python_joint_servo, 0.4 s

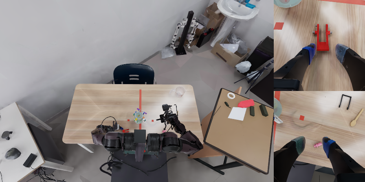R joints 1 55 -16 123 50 -22 -64, 259 -188 184, 41 10 -91, 25 -97 0, 30. L joints -27 -38 72 32 11 -33 -64, 185 149 17, 9 -85 -52, -99 -12 3, 35. Camera -195 22 1337, 51 1 -86, 2 -100 0
right.servo_j([0.025, 0.960, -0.273, 2.155, 0.879, -0.385, -1.123])
right.gripper.move(0.030)
left.servo_j([-0.466, -0.665, 1.256, 0.551, 0.196, -0.574, -1.124])
left.gripper.move(0.035)

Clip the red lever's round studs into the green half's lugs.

left.servo_j([-0.462, -0.635, 1.245, 0.544, 0.185, -0.565, -1.091])
